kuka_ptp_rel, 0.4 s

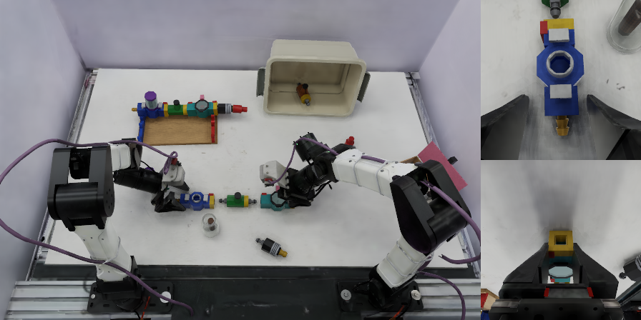R joints 30 97 54 -32 -25 -55, 256 -104 32, 2 50 -87, -100 2 -1, 30. L joints 4 105 51 -46 60 100, 262 194 29, -4 -87 -50, -100 4 2, 58. Camera -184 49 954, 52 -1 -85, -1 -100 1

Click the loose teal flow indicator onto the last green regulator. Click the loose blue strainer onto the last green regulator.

R: GRIP(0.0)
L: PTP_REL {A1 0.01, A2 -0.04, A3 -0.09, A4 0.00, A5 0.00, A6 0.02}
L: GRIP(57.9)
